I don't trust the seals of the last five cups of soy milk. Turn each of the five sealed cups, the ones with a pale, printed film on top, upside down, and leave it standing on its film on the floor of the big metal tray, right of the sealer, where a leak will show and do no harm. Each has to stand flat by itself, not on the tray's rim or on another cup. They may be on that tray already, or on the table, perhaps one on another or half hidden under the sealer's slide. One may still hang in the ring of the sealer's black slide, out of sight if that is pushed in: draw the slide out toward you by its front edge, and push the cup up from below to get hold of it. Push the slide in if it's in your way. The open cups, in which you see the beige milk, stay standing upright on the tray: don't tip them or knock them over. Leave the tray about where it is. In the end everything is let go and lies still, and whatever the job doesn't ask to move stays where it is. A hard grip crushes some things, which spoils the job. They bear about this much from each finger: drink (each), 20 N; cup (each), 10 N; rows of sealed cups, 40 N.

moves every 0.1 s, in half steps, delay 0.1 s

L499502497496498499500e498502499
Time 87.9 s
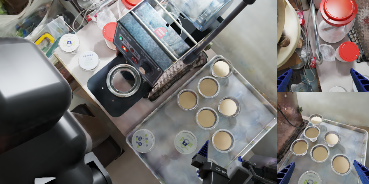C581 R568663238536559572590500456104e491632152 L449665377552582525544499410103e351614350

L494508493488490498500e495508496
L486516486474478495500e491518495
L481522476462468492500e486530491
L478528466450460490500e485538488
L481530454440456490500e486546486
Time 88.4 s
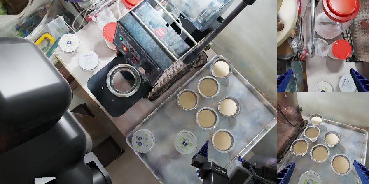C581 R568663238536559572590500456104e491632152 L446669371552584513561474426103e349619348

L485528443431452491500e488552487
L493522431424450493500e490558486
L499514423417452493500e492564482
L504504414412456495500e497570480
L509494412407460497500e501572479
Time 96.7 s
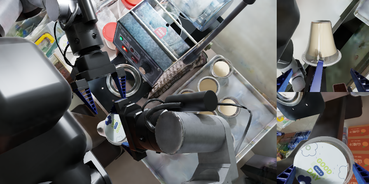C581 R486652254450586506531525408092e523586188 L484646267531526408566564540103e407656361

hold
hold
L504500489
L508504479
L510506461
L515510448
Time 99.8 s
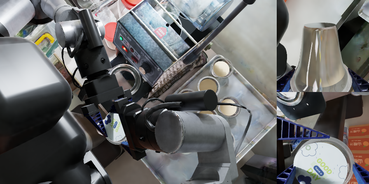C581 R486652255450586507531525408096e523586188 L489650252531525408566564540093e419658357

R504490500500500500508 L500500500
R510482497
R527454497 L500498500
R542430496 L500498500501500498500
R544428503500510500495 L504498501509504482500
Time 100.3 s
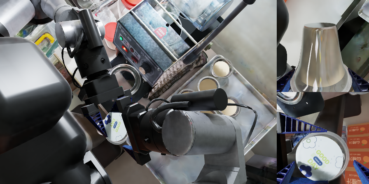C581 R491643253450586506531524408103e523585188 L489650252531525408566564540093e419658357

R538434506495516502495 L505496504515508465500
R524458511487526506493 L511492506523512443500
R511478517482536508493 L514492509531514428500
R503488514479540511493 L501490513527514422500
R503490516479542511493 L489490517522514418500
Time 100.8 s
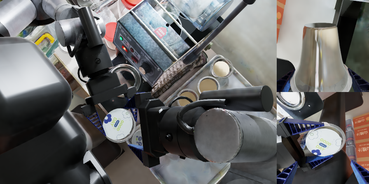C581 R496633256446584508505513401092e522584189 L491648254536527411592509539093e417661356

R502500518479542509493 L464492521514512418500
R502508518479542509493 L448492525505512417500
R503522516481542510493 L438496528504512416500
R503534516481542510493 L438496530505512412500
R501540515479542509493 L443500532513508409500e421550443
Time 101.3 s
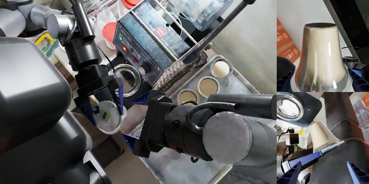C581 R497637261444581515465493406079e522585188 L479647259538507408575440526093e401672349

R501542515479542509500 L450506537520504407500e432538447
R501540513479540511500 L458514538527500410500e440528454
R501538513476540512500 L465516536532496414500
R501532515474538514500 L474520531533494418500
R499526515474536518500 L479522527532494420500
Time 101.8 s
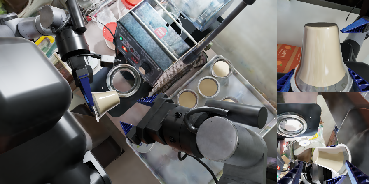C581 R497646265442579520436471429076e523587187 L469651268539500408505400502093e388680337

R499524515474532518500 L505540515534496421500
R501522513475530516500 L526554503536496421500
R502516511482524513500 L546566491535496423500
R502510507488516508500 L557574485534498425500
R501506503494506504500 L551564485529500438500
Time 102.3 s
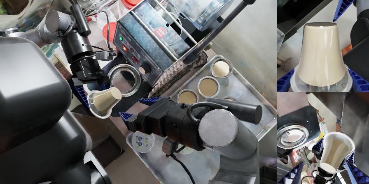C581 R497650268437575520427451453076e524586190 L477665268542500409436429470093e388685327

L541552487523500451500
L522528491513500471500
L510514497505500491500
L503504499
hold
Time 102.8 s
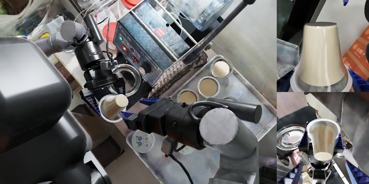C581 R497651268437575520427450453076e525586190 L483672267543501410422449463093e392688322

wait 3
R492508504
R485518505
R470536506
R460548509
R459548506498500499495
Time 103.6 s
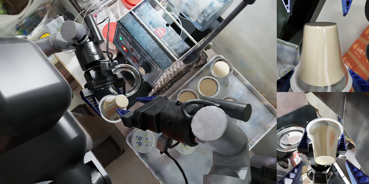C581 R492657271437575521426451454076e525586192 L483672267542501409422449463093e393688322

R462542505498500499495
R473530503499498502493
R480520501499498502493
R491508501500500500493
R494502498500500500493
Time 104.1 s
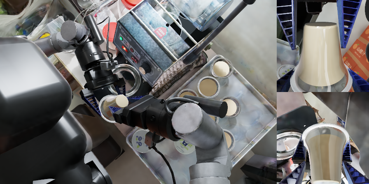C581 R486664272437575521427450454064e526586195 L483672267542501409422449463093e393688322

R498500499500500500493
R500500500500500500493
hold
hold
hold
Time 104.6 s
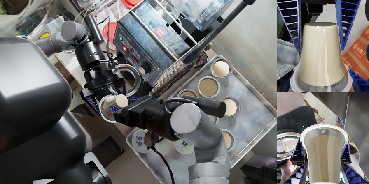C581 R486664272437574521427450454057e526586195 L483672267542501409422449463093e393688322

hold
R500500500500500500495 L500500500498500499514
R500500500500500500495 L500498500498500499511
R502494501 L495500507500500500507
R506488502500500500507 L493502514
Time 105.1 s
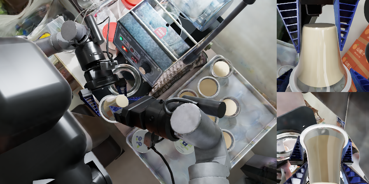C581 R486664272437575520427450454055e526586193 L482672267542500409422450464102e392687323

R528488493500504496500 L482502536e480488525
R548490486500508494500 L474502552e472486530
R575514464502514488500 L463500570
R592534447501520485500 L455496575
R600546437499524485500 L452496572
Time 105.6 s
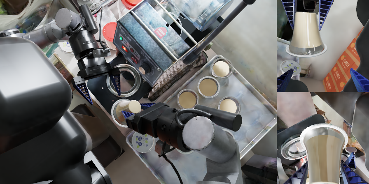C581 R501666265445580526419457461055e523593183 L474671280541500409421450464102e386684328

R606550433501524481500 L453496564
R607552431503524482500 L469498542
R604550432502524484500 L485500524
R605552430502526484500 L492500510
R607552431503526482500 L498502506
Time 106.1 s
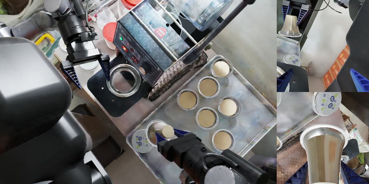C581 R529680247467587536406472480055e516609167 L467670289542500409421450464102e380681332

R607554429501524481500e471522474
R607554429501524481500e478512483
R609554425501526481500
R607556425500528483500
R608556427500526483500
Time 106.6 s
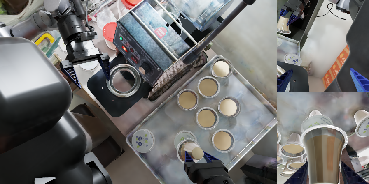C581 R557694228491591541401490501055e511616161 L467670289542500409422450463102e380681332

R608556427501524481500
R586564440499520485500
R566572454500516489500
R534578476502510494500
R516584491
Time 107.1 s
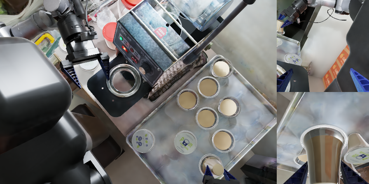C581 R577711215509590542401502516055e513622163 L467670289542500409422450463102e380681332

R502568501
R503548503
R504522501
R502506501
hold
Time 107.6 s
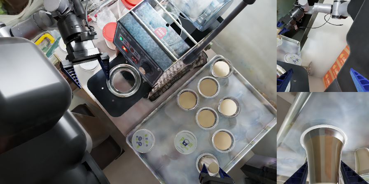C581 R577722215509590542401502517055e514631164 L467670289542500409422450463102e380681332

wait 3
R500506500
R501512498
R497524497
R497532497
R497528497
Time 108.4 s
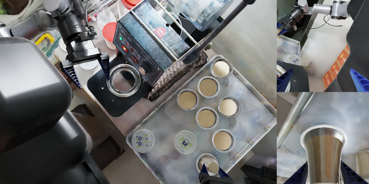C581 R577726214509590542401502516055e514633165 L467670289542500409422450463102e380681332

R498520499
R500508500498500499523
R500502500500500500523
R499474502500500500514
R497452501
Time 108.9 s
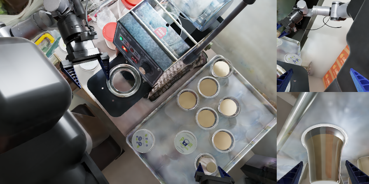C581 R577727214509590542401502517077e514633165 L467670289542500409422450463102e380681332

R489436519496488499526
R479434535494478500526
R453444568489458500514
R431462588483442500500
R410478586480438501500
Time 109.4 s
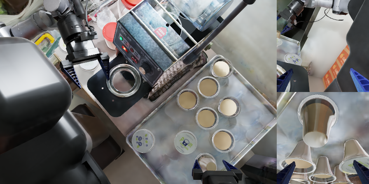C581 R569712226499594535401503489103e517623166 L467670289542500409422450463102e380681332

R404486575483440500500
R421510552489458502500
R446528536493474502500
R470534519496488500500
R485524512
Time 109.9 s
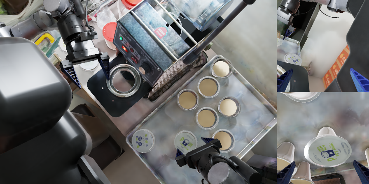C581 R553715238490597523410501457103e522623171 L467670289542500409422450463102e380681332

R494514504
R495506502
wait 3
R496504499
R495504496501500503500
R493510495
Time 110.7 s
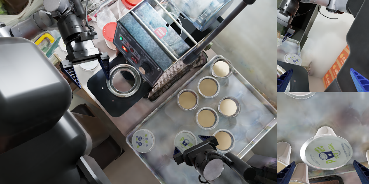C581 R552717238489597523410500457103e523626172 L467670289542500409422450463102e380681332

R495512496
R496520500
R495528502
R496526505501502503495
R500518504499502502495
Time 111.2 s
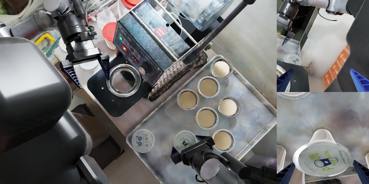C581 R551722239488596524409500458101e522629172 L467670289542500409422450463102e380681332

R501510503500500500493
R500502500500500500493
R501500498500500500495
hold
hold
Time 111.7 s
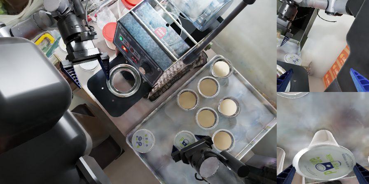C581 R551723239488596524410500457095e522630172 L467670289542500409422450463102e381680334

R501496498500500500495 L507486498504496512500
R501492498500500500507 L514472497506492524500
R497470501500502500500 L530436488518490537500
R493448506499502502500 L543410482526488550500
R472428517492510510500 L548392473535490549500
R451418529486518516500 L552388470539490551500e671340638
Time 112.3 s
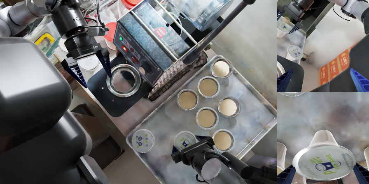C581 R548714239485597521407494463095e523625173 L475656287545529416449430449102e391668349

R428410544482524521500 L543410476533492538500e651354592
R411408550478530526500 L532434482524494526500e615382551
R403408554476532530500 L516472491511498511500
R404408556476532531500 L503496497
R404408556475534533500
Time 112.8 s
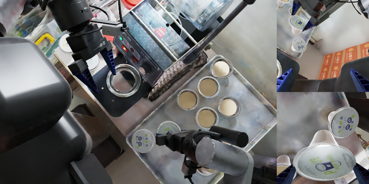C581 R525691251464593508407465497095e529622180 L481643284541550424466431436102e413647365

R407408555475534533500
R408406553477534534500
R410406554477536534500
R410408554479536535500e518478543
R408408553480534535500e515472535
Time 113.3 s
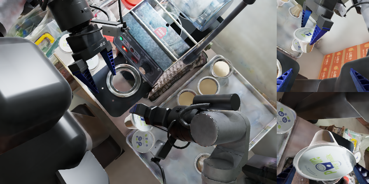C581 R500667265437578505429440537095e536624194 L481643284541550424466431436102e413647365

R421418545483530530500
R428428539486526527500
R452454525492516516500
R474478512497506507500
R490490505
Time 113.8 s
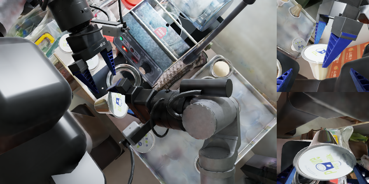C581 R486652273425565511451434557095e538620199 L481643284541550424466431436102e413647365

R495496502e499486497
Re499486497
hold
hold
hold
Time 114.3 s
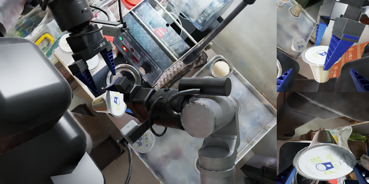C581 R485652273424565511452434557095e538619199 L481643284541550424466431436102e414647364

L505504491
L508510484
L516518468
L521526455
L520528452
L517526455
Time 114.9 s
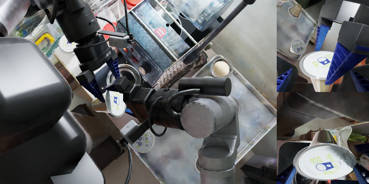C581 R485652273425565511451434557095e538619199 L486648276541550424467431436102e418649363

L513518466
L507512475
L505506487501502498495
L501502492501502498495
L501498498501500498493
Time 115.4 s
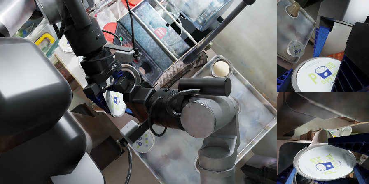C581 R485652273425565511451434557095e538619199 L488651271540551424466431436099e421651361

L501498498499500497493
L501498498499500497494
hold
hold
hold
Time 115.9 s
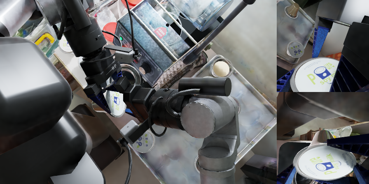C581 R485652274425565511451434557095e538619199 L488651271541550424466431436093e422651360

R500500500500500500514 L500500500500500500495
R500500500500500500509 L500500500500500500507
R509492499500500500506
R516486497
R543466494e497472497 L500498500
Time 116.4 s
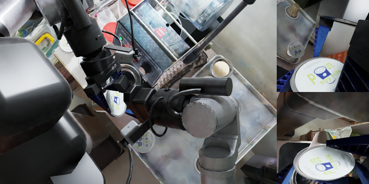C581 R486650273424564510452434557103e538618199 L488651271541550424466431436093e422650360

R563450491e497464501 L500496500499498504500
R572450495513494494495 L498482495491490518500
R570456494525484490495 L498470493484482530500
R559476496544470480493 L500452489477470545500
R549494499559460473493 L499440487470460559500
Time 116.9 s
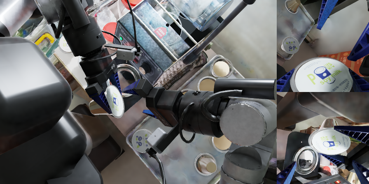C581 R502640271428568513439429535097e537613198 L487646269540551424492419442093e423647361

R538502495564454472493 L495436490464460563500
R536504494564452472493e487494465 L494440493461460564500
R518508485559448473493e487490467 L487452506459460564500
R504512478555444473493 L479462516455464562500
R487510472551438472493 L480494518453466564500
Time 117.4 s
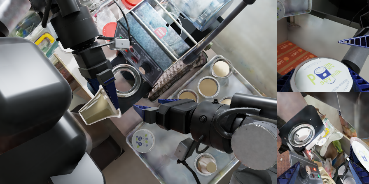C581 R508641268438575522424448461084e535613192 L484632269539545420559421484093e421643363

R477508470549436471493 L484518515450466565500
R467500475547434471493 L489562500452468567500e430574487
R460494481547434471500e493488489 L495594490452472567500e429590472
R452484491549432471500e497484497 L499608480452474565500
R446478495548434473500 L501608481453474564500
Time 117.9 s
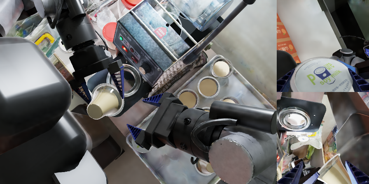C581 R499640263445581522458496409076e534614190 L483648269540532414591472532093e406656361

R454478498540444479500 L497578484466484545500
R464482499532456482500 L500552489478490530500
R481490499519474490500e498484499 L504522495491494514500
R492496499508490495500e493476489 L501508498496498505500
hold
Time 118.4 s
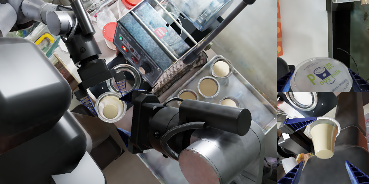C581 R491636263448582524491523403076e535613192 L483660267541527413591500542093e397665356

hold
hold
hold
R495512502
R489522507
R479540509
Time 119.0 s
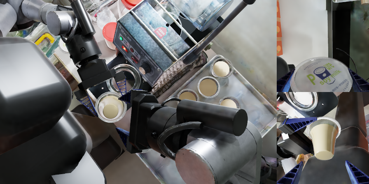C581 R489639264448582525491524403076e535613191 L483660267541526412591500542093e397665356

R470554512
R468556512497500501495
R471550510497500501495e501510503
R478534507497498501493e501504503
R486524503498498499493
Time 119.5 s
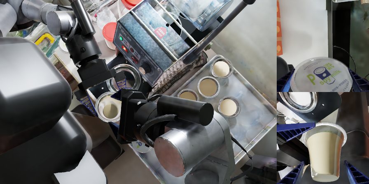C581 R483649266448582524491522403069e535615191 L483660267541526412591500542093e397665356

R493510502501500498493
R498504499500500500493
R500502500500500500493
R500500500500500500493
hold
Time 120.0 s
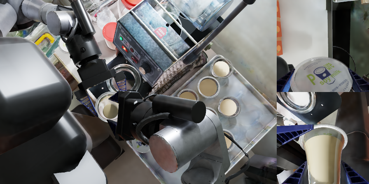C581 R482651267448582524492523403058e535615191 L483660267541526412591500542093e397665356

hold
hold
hold
R500500500500500500495 L500500500500500500514
R500500500500500500507 L500500500500500500511
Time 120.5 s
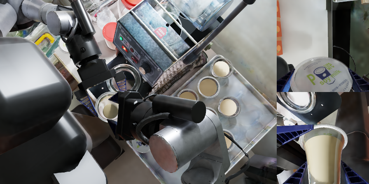C581 R482651267448582524492523403056e535615191 L483660267541526412591500542096e396665356

R500494500 L495498507500500500507
R501488498 L493498512
R519490490499510502500 L484496532
R538496484497518501500 L473492550
R567528474493536502500 L463500565
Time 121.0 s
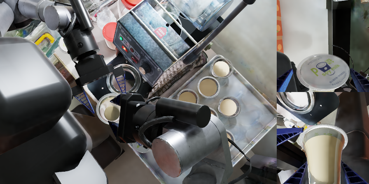C581 R486650264449582526486521403056e531615185 L480658273541525412591500542102e391663356

R587556468490548503500 L456508571
R606584456484558503500e449570424 L453518568
R621600451484566503500e451618431 L453524564
R626602449485572505500e441608435 L467520543
R611590454487564506500 L482514525
